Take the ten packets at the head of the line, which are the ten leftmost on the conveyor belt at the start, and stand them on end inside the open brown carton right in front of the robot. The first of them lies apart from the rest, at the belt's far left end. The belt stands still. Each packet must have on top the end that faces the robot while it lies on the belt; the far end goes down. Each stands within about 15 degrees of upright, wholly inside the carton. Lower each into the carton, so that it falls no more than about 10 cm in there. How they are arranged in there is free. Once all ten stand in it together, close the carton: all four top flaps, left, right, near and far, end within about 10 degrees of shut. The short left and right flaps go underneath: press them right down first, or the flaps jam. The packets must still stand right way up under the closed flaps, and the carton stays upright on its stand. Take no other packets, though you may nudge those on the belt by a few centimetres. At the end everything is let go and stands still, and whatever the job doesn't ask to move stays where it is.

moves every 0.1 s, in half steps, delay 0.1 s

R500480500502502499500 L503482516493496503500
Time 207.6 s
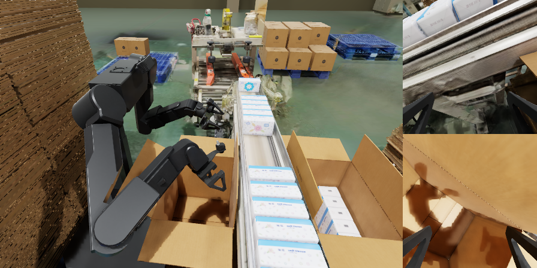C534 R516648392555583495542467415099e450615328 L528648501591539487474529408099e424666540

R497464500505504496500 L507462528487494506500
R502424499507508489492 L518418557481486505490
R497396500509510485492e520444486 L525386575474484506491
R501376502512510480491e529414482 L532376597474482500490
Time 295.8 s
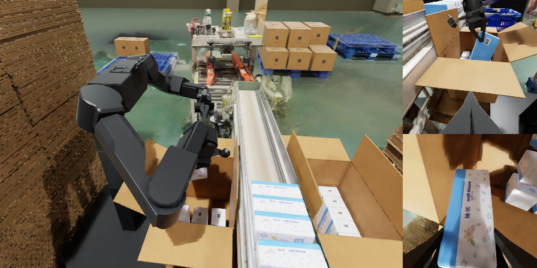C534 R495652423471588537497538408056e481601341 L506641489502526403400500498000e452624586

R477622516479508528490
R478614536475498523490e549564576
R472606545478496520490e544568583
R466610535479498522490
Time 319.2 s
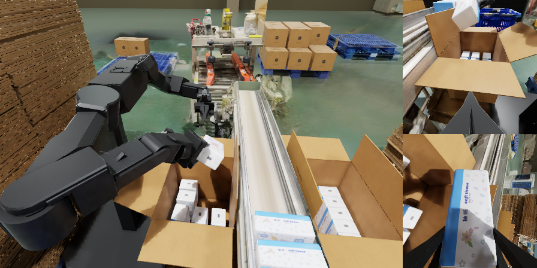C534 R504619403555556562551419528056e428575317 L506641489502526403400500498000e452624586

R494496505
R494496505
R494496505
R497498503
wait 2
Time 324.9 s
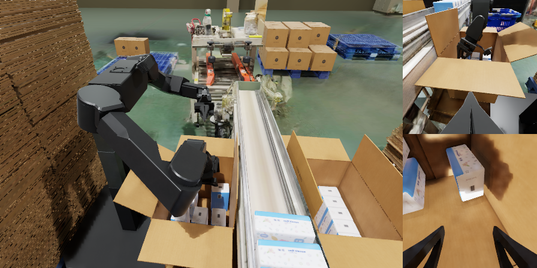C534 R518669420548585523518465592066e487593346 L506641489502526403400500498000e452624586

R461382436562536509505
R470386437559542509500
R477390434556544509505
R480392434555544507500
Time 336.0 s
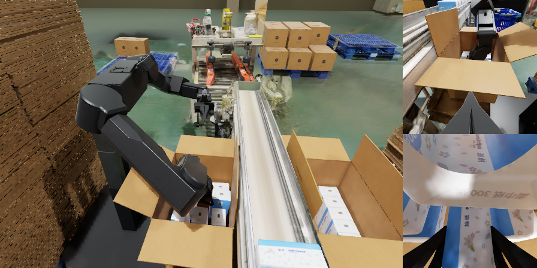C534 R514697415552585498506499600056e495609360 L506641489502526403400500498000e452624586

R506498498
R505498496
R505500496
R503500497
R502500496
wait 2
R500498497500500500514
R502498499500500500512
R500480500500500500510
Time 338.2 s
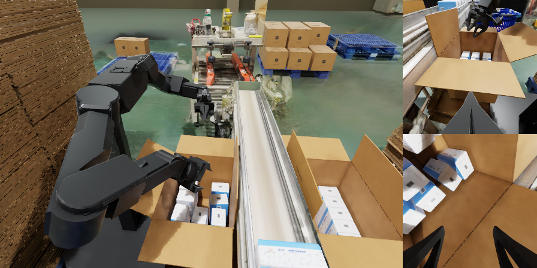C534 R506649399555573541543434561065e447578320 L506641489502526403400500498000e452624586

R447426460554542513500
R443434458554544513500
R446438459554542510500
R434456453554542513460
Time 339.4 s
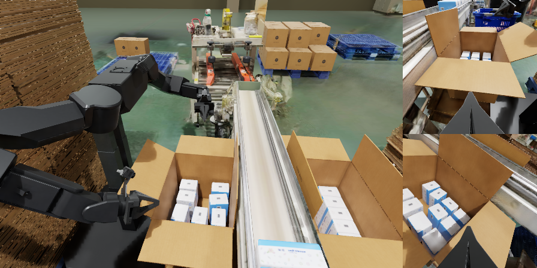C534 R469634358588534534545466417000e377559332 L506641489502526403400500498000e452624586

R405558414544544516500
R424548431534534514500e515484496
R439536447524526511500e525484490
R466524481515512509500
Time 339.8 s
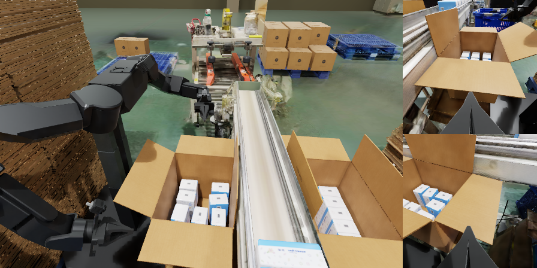C534 R453643341593533518521494402000e375557334 L506641489502526403400500498000e452624586

R493510503505502503500
R504500515
R505498516
R505498516
R505498516506498498500
R503498513
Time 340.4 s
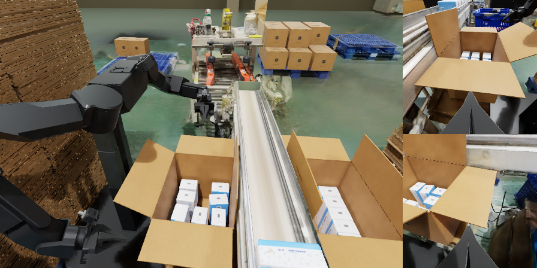C534 R450645339592535516518498402000e376556333 L506641489502526403400500498000e452624586

R501500507
R499498506
R499498506
R499498506
R501498504
hold
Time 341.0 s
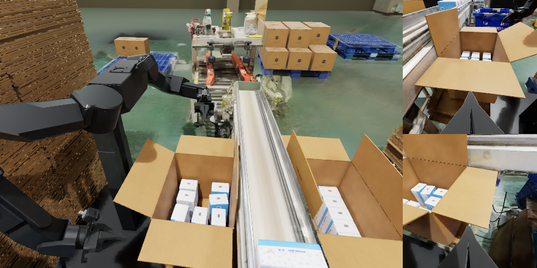C534 R450645339592535516518499402000e377556333 L506641489502526403400500498000e452624586

hold
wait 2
R501526502 L500518497
R504550502 L499536493
R513592503 L501570489
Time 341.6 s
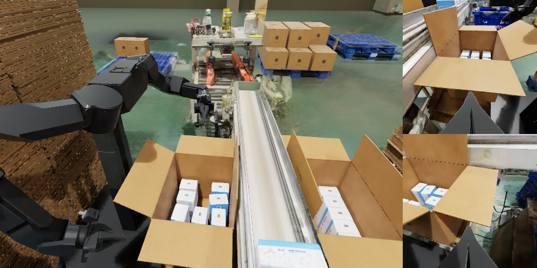C534 R449646340592535516517500402000e377556333 L505642489501527404400501499000e452624586

R517618496 L501594489
R526642520502486519500 L502606478497496505500
R564596497498494507500 L503608469498496504500
R575534473492500496500 L501572440497496505500
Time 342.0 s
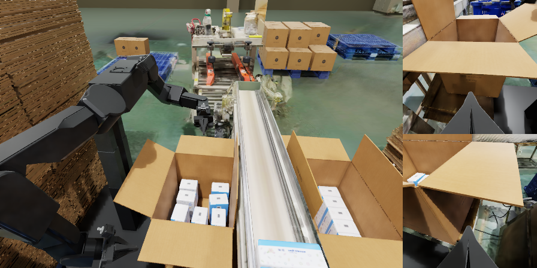C534 R453667344591536519519505402000e414573317 L505658485500527404400503500000e450636579

R576510477493498495500 L496538418497496505500
R554470477495500491500 L487510426
R527450473494500492500 L487500439
R510414468493500495500e447418514 L496474473
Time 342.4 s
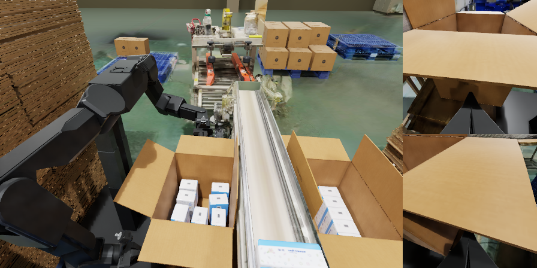C534 R465671342591537519519503402000e417575317 L504669471502525403400499498000e449649567

R506388469495500497500e435394524 L499454493
R506380501495490504500 L503414500501502494500
R517370515493484501500 L504396505503502495500
R525378547491472505500 L497384484508504491500
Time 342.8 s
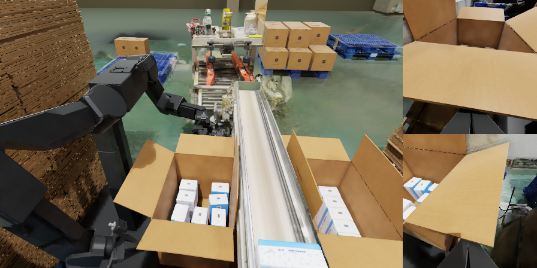C534 R464653339588542522523502403000e405557322 L504660469503526403400496496000e452647568

R528392567489462512500 L493384462512504493500
R532412590489454514500 L481390435515508490500
R529434600484452515500 L480402418518508491500
R528466611483450517500 L475420399518510493500
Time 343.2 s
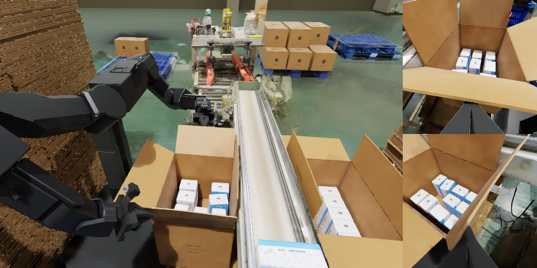C534 R468636354573555541549501413000e396543330 L505642463504539408400497494000e464642568

R527486620483450514500 L471436382515510493500
R529518618484450513500 L472466379516510495500
R526540618486448511500 L476490381519508495500
R523560592489458509500 L479522388520506499500
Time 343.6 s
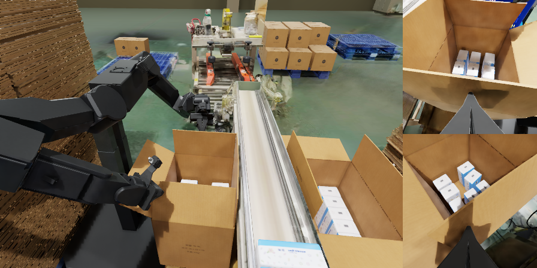C534 R471636372550570550571499430000e400545327 L503634444503551414400499496000e481645552

R522570572491468505500 L486542396520506499500
R513570541493482503500 L496574421520502502500
R514562524499492498500 L501584438517500502500
R507548499 L502584465513500503500
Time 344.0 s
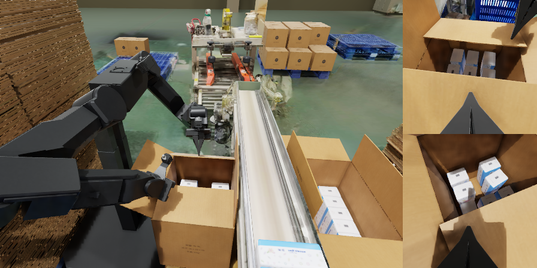C534 R474650389532577556587500451000e415567318 L499641424501562422400500499000e490650530

R507540492 L499580480508500504500e492508496
R508522488 L499562493505498503500e490508503
R508512488 L497546500505500503500
R507490477 L500526503
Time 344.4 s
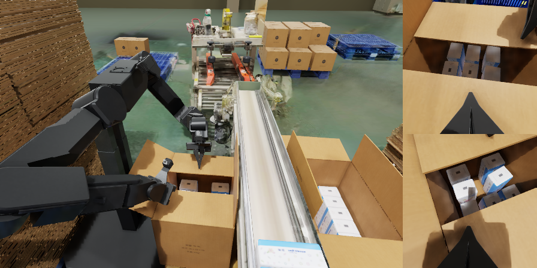C534 R474656390531577556588500452000e418572317 L499654418501565424400500499000e489651527

R505472468 L500518503
R505442442497504497500 L501494507
R505418424497506493500 L502474512
R486424403502512483500 L507430515
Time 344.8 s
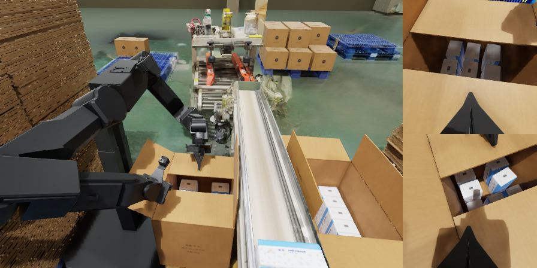C534 R470650387528575560588505453000e413564319 L499656419500567426400499499000e490651527

R458440400511516478500 L514390517499502496500
R421478396516520485500 L538368518504510489500
R412494404521522481500 L551370518508518488500e609378502
R412504409523524484500 L577380515516522487500e617344505
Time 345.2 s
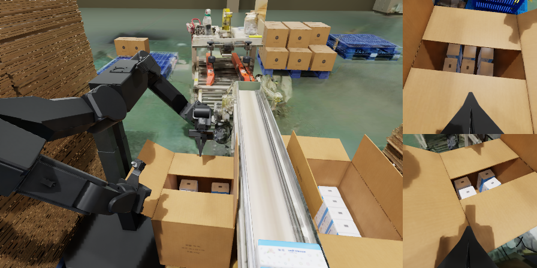C534 R461638375541562567586499449000e402544327 L500642423495571429400496502000e496645527

R413504414521522485500 L596402523526524487500
R436506423513516487500 L623432522527516491500
R451508436507514492500 L629444514525514496500e556352493
R480504459499508493500 L635466504519508498500e544368488
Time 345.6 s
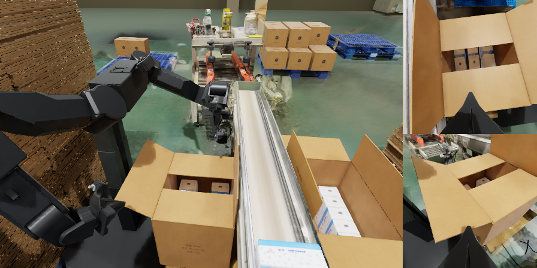C534 R444638363555542573579503439000e397542330 L513620426486579440403501524000e515617525

R491506473493504498500 L641488502516500495500
R502500483495502497500 L607514499508494504500
R502500483495502497500 L573522492504494505500e511454481
R503500482493502498500 L536508497e508460494
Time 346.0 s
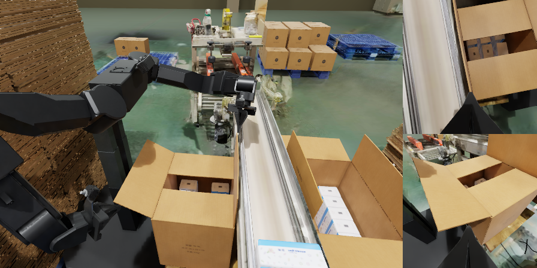C534 R441638360557539572577503437000e397543329 L537618427483584448405500530000e522598522

R505498483493500498500 L523496507506496498500
R503498487 L507492502
R504498492 L506494501
R503498495 L507494502
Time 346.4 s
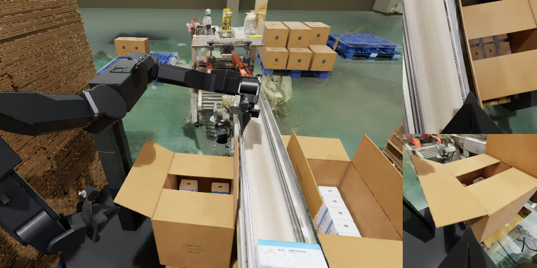C534 R441638359558540571577501436000e396543330 L539618426484584449405500530000e523595521

L507494502
L504494502
L503494500
hold
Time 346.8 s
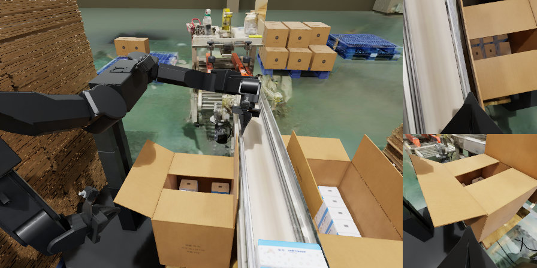C534 R441638358558540571577500436000e396542330 L540618426484584449405500530000e523594521

hold
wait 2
R493524503 L500520500
R483546508 L499540498
R469582528 L497556500e499502508
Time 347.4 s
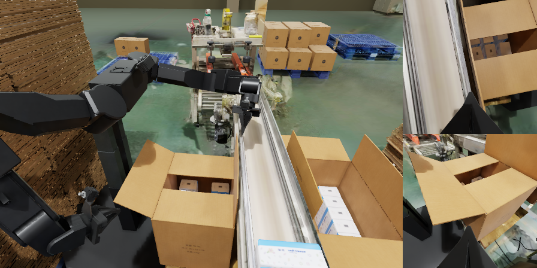C534 R441640357559541570577497436000e397544329 L540618426485584448405501530000e523594521

R464606545507500502500 L493568501e498504510
R481572588508498507500 L484558515507496499500
R500526624506496508500 L469532512498492501500
R526440600506496501500e505466509 L425540512491494502500
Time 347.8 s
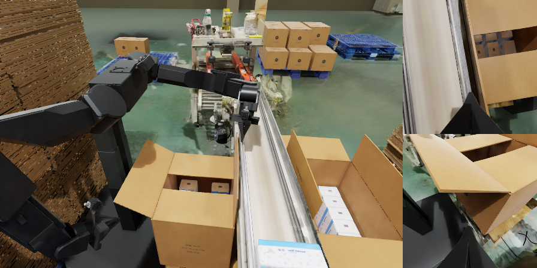C534 R436657363558545568577498436000e403557322 L540626425485584448404500528000e522594522

R531394567508494507500e478412536 L394552511488496504500e474564557
R555388517493496508500 L379564515488498504500e467576558
R572400506489494506500 L384574516488496502500
R593426513488486504500 L395584510489500506500
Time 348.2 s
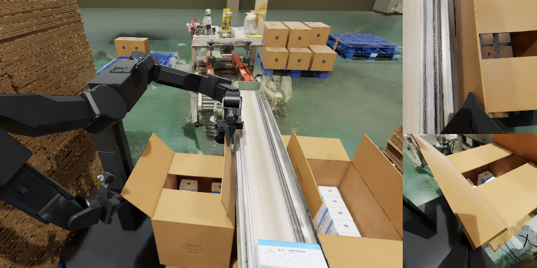C534 R445640372554550567578500437000e399543329 L526635428491580441401502517000e517606532

R600446509488484507500 L414588511492500506500
R607476506488484507500 L447576507
R614504501485486507500 L458572508
R610538496488488510500 L475556504
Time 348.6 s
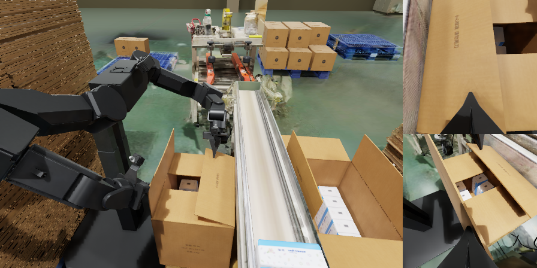C534 R466631372545561565583499444000e400541330 L514650429491576436401501515000e511619537

R603554494488490507500 L484542505e481534505
R584576496492494506500 L491526505e485526504
R567584500497496505500 L494518502
R535584502498498507500 L496490501
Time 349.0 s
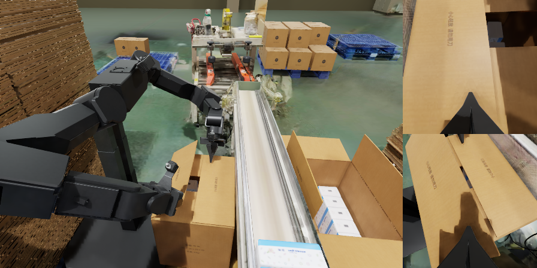C534 R483640371538569561586497450000e410558321 L511655429490576436401500516000e509623537

R521578504 L496472501
R502560506502500506500 L495436507497500500516
R495548504503500507500 L498406514495502497516
R492530509504500505500 L505386532495502494539
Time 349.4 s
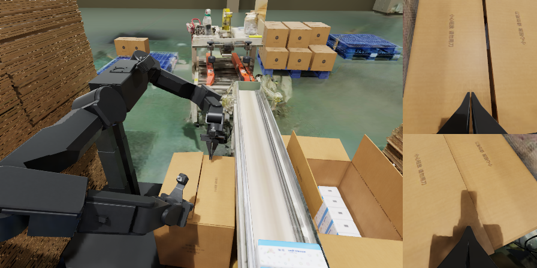C534 R490653370537572560587496451000e417572317 L511649430488577438401497515007e510621538

R489522509504500505500 L506390549496500495528
R486500511502498506500 L506398552498500494540
R486482511502498506500 L503404549498500494528
R485444504504500502516 L502424534496502495528
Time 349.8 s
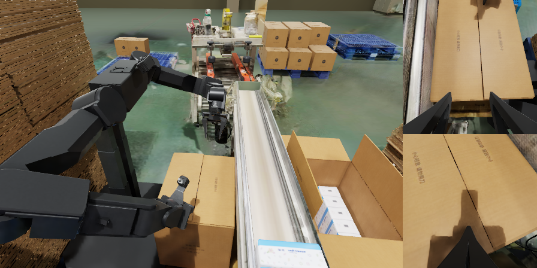C534 R490654369536572559587498451000e417572317 L513629439488577437401497515058e511610545

R484416490503500500516 L501446527496502495515
R480398475499498498539 L497476515500500497508
R475400466499498498528 L495490507e502472512
R471408461499498498540 L490496500e502472509
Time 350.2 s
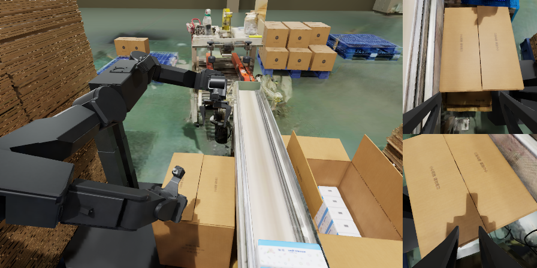C534 R486638365535572560587500450032e410561320 L514620443490576436401499515079e511604549

R478414456499500498529 L494502505
R485436463502502499529 L493504503
R493452469500504497516 L491504502
R497478487500502500508 L493502501
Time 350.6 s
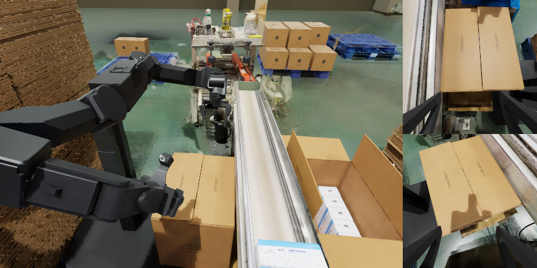C534 R481623359534572561588499452072e403549325 L514619443491577436401500515079e512601550

R502492496 L496502501e499490506
hold
R501502504
R499502506 L500494500
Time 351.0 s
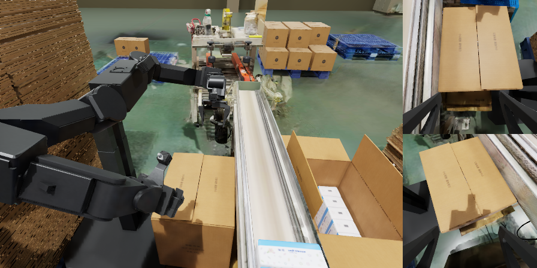C534 R480620357535572560587499451079e402547326 L513620444490577437401500515079e511600550

R499502506 L500496500
R499502506
R498502504
hold
